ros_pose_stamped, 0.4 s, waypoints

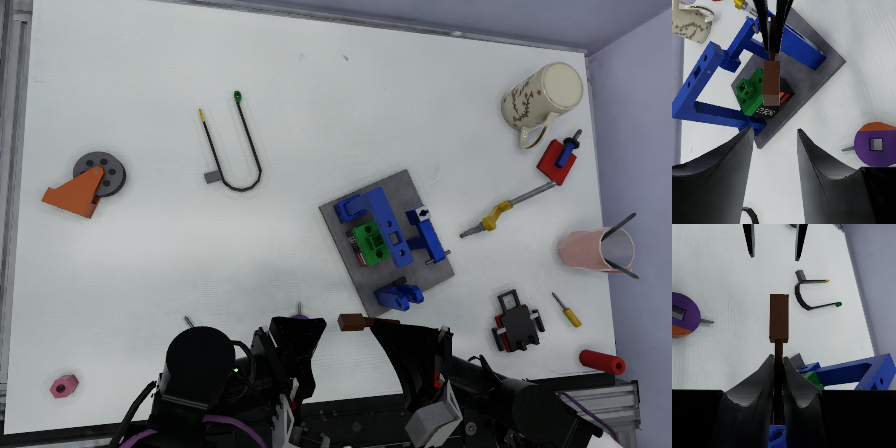R 212 8 163, 38 89 -24, 74 -13 66, 6. L 210 103 181, 11 -94 -33, -75 14 -65, 32. Camera 297 199 700, 12 -23 -97, -2 -97 23
right_pose: {position: {x: 0.2122, y: 0.0077, z: 0.1632}, orientation: {x: -0.452, y: -0.646, z: -0.602, w: 0.127}}
right_gripper: {position: 0.0059}
left_pose: {position: {x: 0.2097, y: 0.1026, z: 0.1808}, orientation: {x: 0.366, y: -0.728, z: 0.544, w: 0.197}}
left_gripper: {position: 0.0320}

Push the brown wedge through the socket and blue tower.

right_pose: {position: {x: 0.2123, y: 0.0078, z: 0.1634}, orientation: {x: -0.452, y: -0.646, z: -0.602, w: 0.127}}
right_gripper: {position: 0.0000}
left_pose: {position: {x: 0.2171, y: 0.0681, z: 0.1727}, orientation: {x: 0.363, y: -0.728, z: 0.548, w: 0.194}}
left_gripper: {position: 0.0318}
